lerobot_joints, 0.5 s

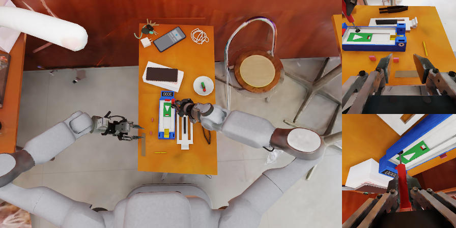R joints 42 41 -98 110 -85 18 -9, 513 -45 88, 43 52 -74, -77 64 0, 16. L joints -44 -29 108 -104 -60 -13 40, 369 104 90, -3 -81 -59, -100 3 0, 39. Camera 118 -30 1391, 25 0 -97, -1 -100 0
{"right_j1.pos": 42.0, "right_j2.pos": 40.6, "right_j3.pos": -97.7, "right_j4.pos": 110.3, "right_j5.pos": -84.7, "right_j6.pos": 17.8, "right_j7.pos": -9.0, "right_grip.pos": 18, "left_j1.pos": -44.3, "left_j2.pos": -28.7, "left_j3.pos": 108.3, "left_j4.pos": -104.3, "left_j5.pos": -59.5, "left_j6.pos": -12.9, "left_j7.pos": 40.4, "left_grip.pos": 45}

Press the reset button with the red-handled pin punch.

{"right_j1.pos": 42.3, "right_j2.pos": 40.5, "right_j3.pos": -97.7, "right_j4.pos": 110.5, "right_j5.pos": -84.5, "right_j6.pos": 18.2, "right_j7.pos": -9.1, "right_grip.pos": 0, "left_j1.pos": -44.3, "left_j2.pos": -28.7, "left_j3.pos": 108.3, "left_j4.pos": -104.3, "left_j5.pos": -59.5, "left_j6.pos": -12.9, "left_j7.pos": 40.4, "left_grip.pos": 46}
